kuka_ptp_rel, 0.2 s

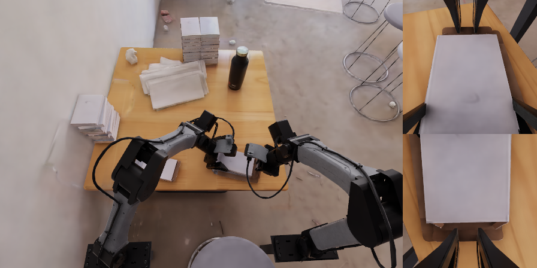R joints 14 93 53 -40 -17 -56, 281 -193 35, 9 32 -94, 95 -32 -1, 23. L joints -37 132 93 -31 47 62, 318 -81 25, -25 -72 -64, -95 31 2, 86. Camera -5 48 818, 49 -3 -87, -4 -100 1

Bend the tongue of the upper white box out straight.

R: PTP_REL {A1 -0.34, A2 0.07, A3 -0.59, A4 0.49, A5 -0.05, A6 -0.40}
R: GRIP(22.3)
L: GRIP(84.0)
